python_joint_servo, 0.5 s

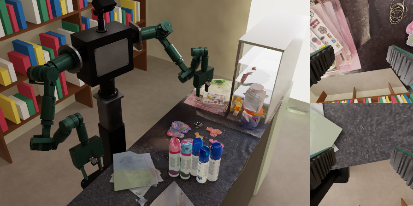R joints -77 61 114 -122 30 129 8, 456 -456 146, 22 -2 -97, 1 -100 2, 80. L joints 50 71 -82 -109 -35 143 -38, 390 467 168, 1 1 -100, 0 -100 -1, 80. Torso joints 213. Base. Camera 1429 -981 1281, -59 58 -56, 70 72 0
right.servo_j([-1.350, 1.061, 1.987, -2.121, 0.532, 2.245, 0.142])
right.gripper.move(0.080)
left.servo_j([0.867, 1.234, -1.434, -1.905, -0.611, 2.501, -0.665])
left.gripper.move(0.080)
torso.move(0.213)
base.move(0.000, 0.000, 0.000)

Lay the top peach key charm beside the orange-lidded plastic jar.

base.move(0.024, -0.004, -0.014)
